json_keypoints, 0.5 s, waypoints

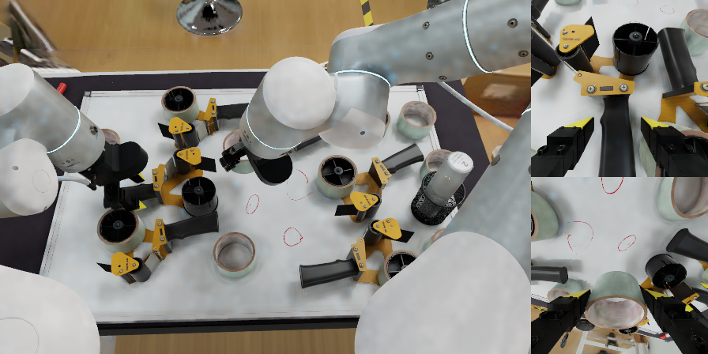R 664 7 132, 36 20 -91, -50 87 0, 83. L 628 246 56, 5 -30 -95, -99 -17 0, 66. Camera 156 -15 894, 51 -1 -86, -2 -100 0
{"right": {"points": [621.1, -17.8, 241.2, 689.9, -37.9, 132.1, 638.3, 51.2, 131.7]}, "left": {"points": [622.4, 281.9, 170.8, 585.8, 238.7, 56.5, 670.7, 253.5, 56.3]}}

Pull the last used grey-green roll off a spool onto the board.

{"right": {"points": [621.9, -18.8, 242.2, 682.0, -24.1, 132.9, 648.1, 35.2, 132.8]}, "left": {"points": [642.5, 304.9, 249.0, 605.4, 261.5, 134.6, 689.0, 290.4, 130.8]}}
